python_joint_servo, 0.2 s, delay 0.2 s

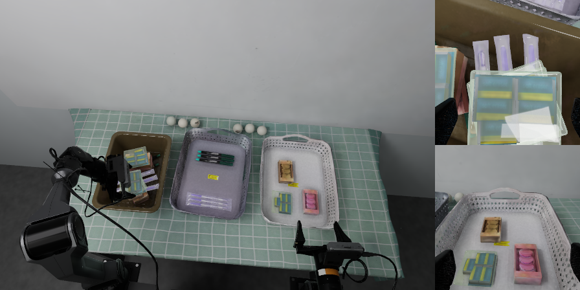R joints -1 -2 3 7 17 -7, 178 -294 164, 97 3 -25, 4 -100 5, 100. L joints 25 94 -57 -33 67 109, 286 304 122, 16 -47 -87, -95 -32 0, 100. Camera -30 0 980, 49 2 -87, 8 -100 2
right.servo_j([-0.023, -0.030, 0.045, 0.121, 0.293, -0.125])
right.gripper.move(0.100)
left.servo_j([0.432, 1.646, -0.994, -0.573, 1.171, 1.902])
left.gripper.move(0.100)

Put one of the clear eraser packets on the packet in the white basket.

left.gripper.move(0.063)
